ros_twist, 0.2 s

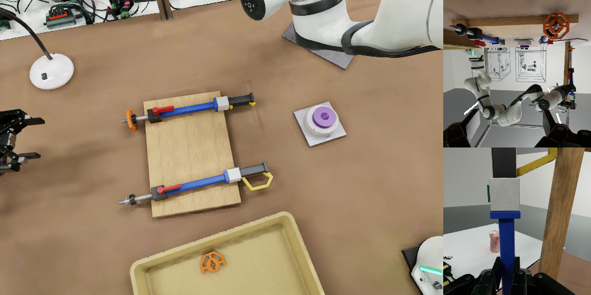R 787 -428 334, 62 -77 -12, -77 -63 12, 19. L 502 347 179, -13 -99 0, 99 -13 0, 82. Camera 156 3 778, 35 -8 -93, -24 -97 0

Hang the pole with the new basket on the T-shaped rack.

right_twist: {linear: {x: 0.000, y: 0.002, z: -0.002}, angular: {x: 0.00, y: 0.00, z: 0.00}}
right_gripper: {position: 0.000}
left_twist: {linear: {x: 0.000, y: 0.000, z: 0.000}, angular: {x: 0.00, y: 0.00, z: 0.00}}
left_gripper: {position: 0.082}
